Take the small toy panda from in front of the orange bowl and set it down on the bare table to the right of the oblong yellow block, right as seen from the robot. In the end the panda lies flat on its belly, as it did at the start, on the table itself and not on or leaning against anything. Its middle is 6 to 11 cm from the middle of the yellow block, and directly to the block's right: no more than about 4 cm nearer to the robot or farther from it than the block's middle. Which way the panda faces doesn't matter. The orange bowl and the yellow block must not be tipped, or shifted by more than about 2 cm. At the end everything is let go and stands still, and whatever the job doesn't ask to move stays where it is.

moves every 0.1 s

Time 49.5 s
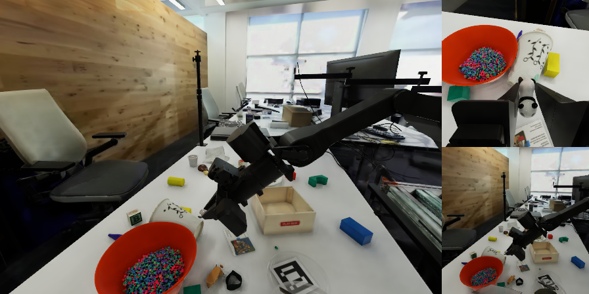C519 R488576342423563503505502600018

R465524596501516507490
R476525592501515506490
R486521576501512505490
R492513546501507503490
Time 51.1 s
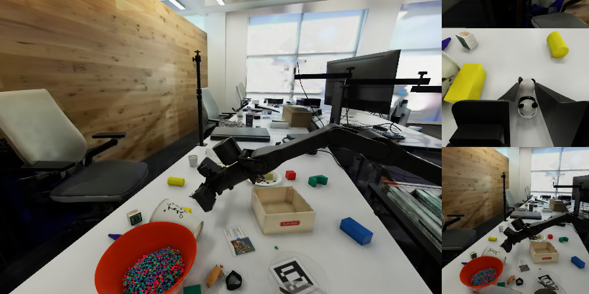C519 R477590379420556520525501597018

R496508502
R497506501500500500490
R498505500
R499503500500500499523
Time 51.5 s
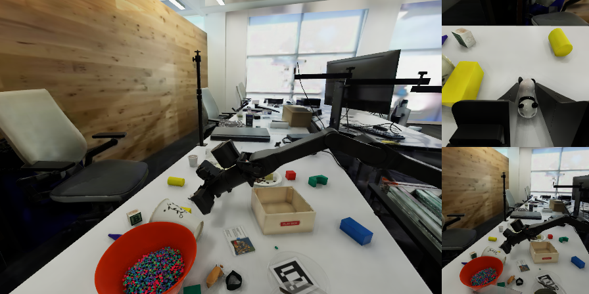C519 R476592379420556520525501597020

R500502500500500499523
R500501499500500500517
hold
hold
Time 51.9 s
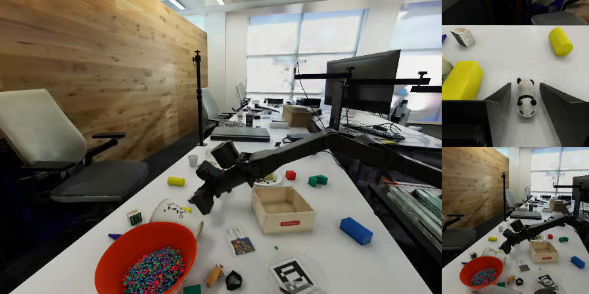C519 R476592379420556520525501597040

hold
hold
R504492499
R508485498
R516472496500500500525
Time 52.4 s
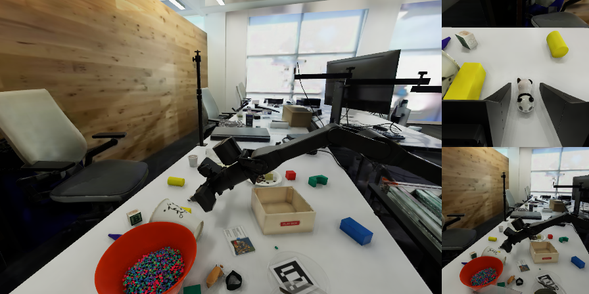C519 R478588378420557520525501597046

R522462494500500500525
R525459494500500500534
R525460494500500500519
R515478496500500500510
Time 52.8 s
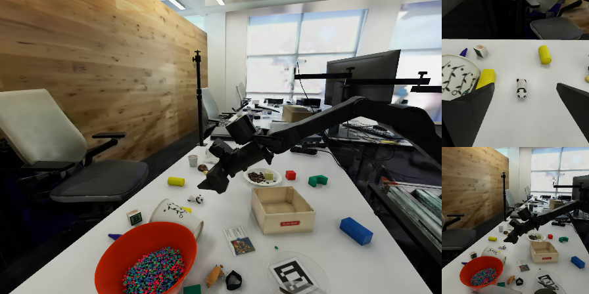C519 R487572376420556520525501597087

R505494498
hold
hold
hold
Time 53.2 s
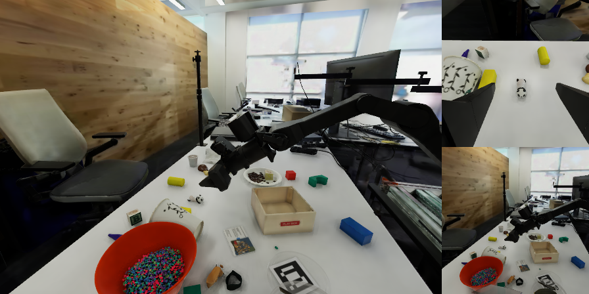C519 R487572376420556520525501597086

hold
hold
hold
hold
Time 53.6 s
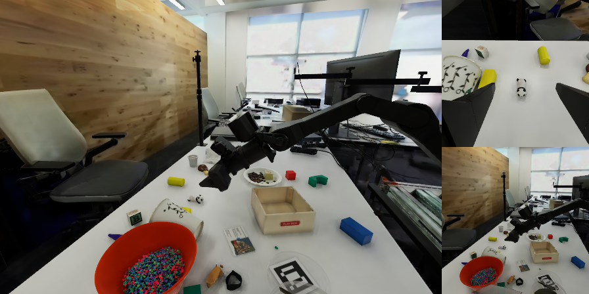C519 R487572376420556520525501597086

hold
hold
hold
hold
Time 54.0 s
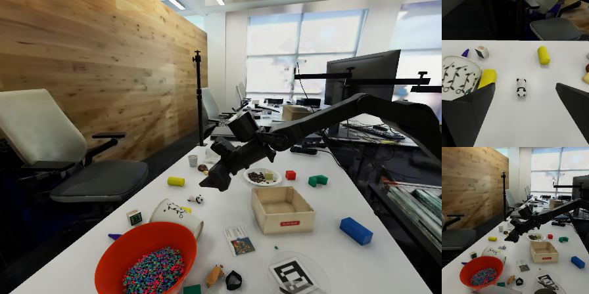C519 R487572376420556520525501597086

hold
hold
hold
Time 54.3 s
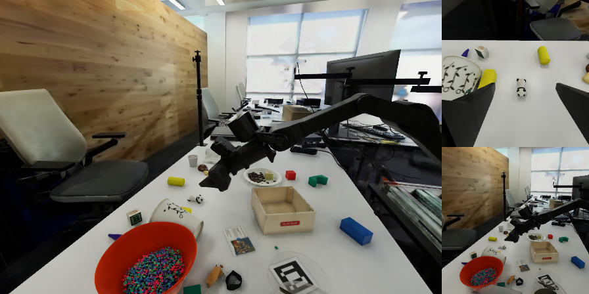C519 R487572376420556520525501597086

hold
hold
hold
hold
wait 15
done
